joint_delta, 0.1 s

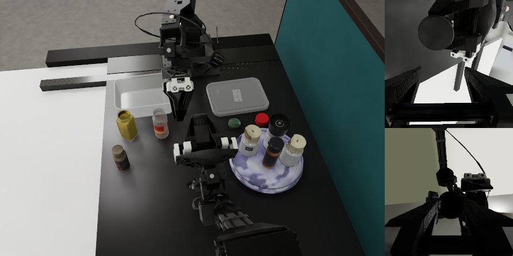R joints 3 6 51 1 -63 -177, -22 -4 195, -4 99 12, -100 -5 6, 34. L joints -12 -7 20 14 34 -116, -74 8 221, -1 -70 -71, 9 -71 70, 58. Camera -98 -466 815, 7 59 -81, 99 -12 0

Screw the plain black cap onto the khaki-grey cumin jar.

R500500500500500500466 L545492523453485565501
